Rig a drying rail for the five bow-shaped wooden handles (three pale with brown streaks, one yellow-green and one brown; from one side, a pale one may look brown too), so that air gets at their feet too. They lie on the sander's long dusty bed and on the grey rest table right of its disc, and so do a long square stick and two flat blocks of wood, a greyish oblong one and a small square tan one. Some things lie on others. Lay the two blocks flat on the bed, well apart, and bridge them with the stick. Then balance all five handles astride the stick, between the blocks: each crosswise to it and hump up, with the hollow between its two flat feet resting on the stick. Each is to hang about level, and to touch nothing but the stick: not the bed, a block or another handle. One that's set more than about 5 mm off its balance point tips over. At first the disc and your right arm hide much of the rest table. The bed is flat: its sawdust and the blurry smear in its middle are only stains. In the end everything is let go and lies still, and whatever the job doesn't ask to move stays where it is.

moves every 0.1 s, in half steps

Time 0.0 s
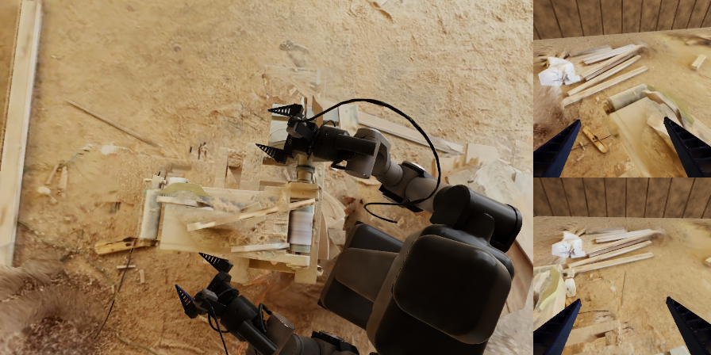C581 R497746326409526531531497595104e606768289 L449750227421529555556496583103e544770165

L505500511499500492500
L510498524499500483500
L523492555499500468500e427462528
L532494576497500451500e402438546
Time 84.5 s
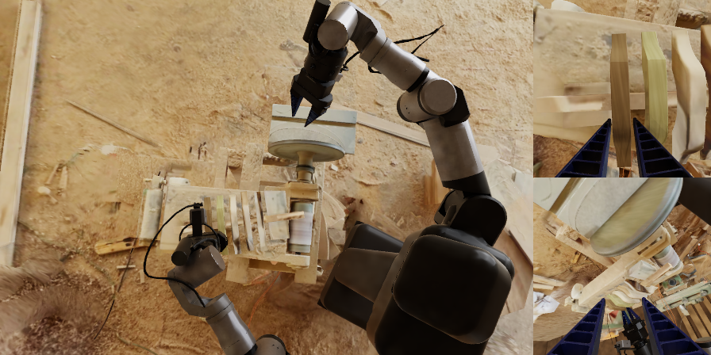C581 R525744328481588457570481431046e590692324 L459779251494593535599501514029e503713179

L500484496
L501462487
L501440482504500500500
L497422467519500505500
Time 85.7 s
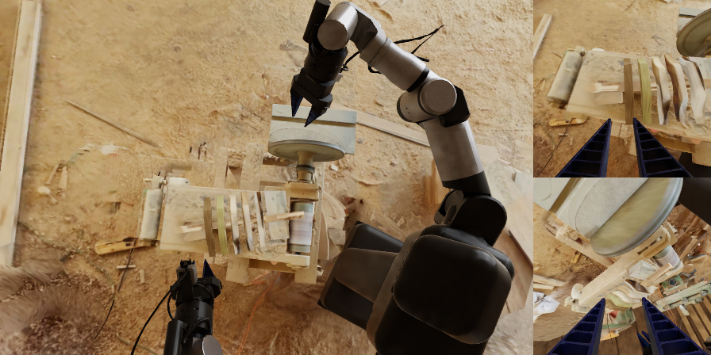C581 R525744328481588457570481431046e590692324 L457751232489571570599500515029e506712138

hold
hold
hold
hold
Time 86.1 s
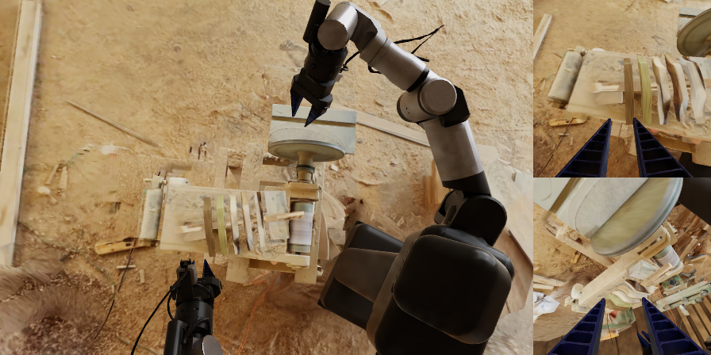C581 R525744328481588457570481431046e590692324 L457751232489571570599500515029e506712138

hold
hold
hold
hold
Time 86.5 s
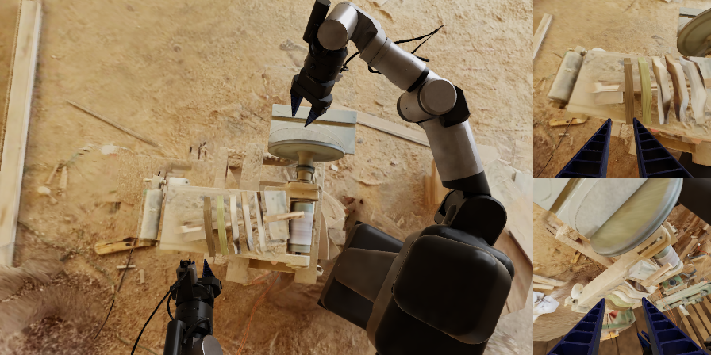C581 R525744328481588457570481431046e590692324 L457751232489571570599500515029e506712138

hold
hold
hold
hold
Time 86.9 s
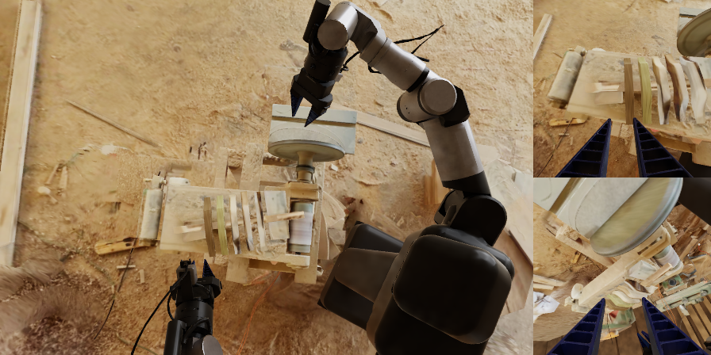C581 R525744328481588457570481431046e590692324 L457751232489571570599500515029e506712138

done
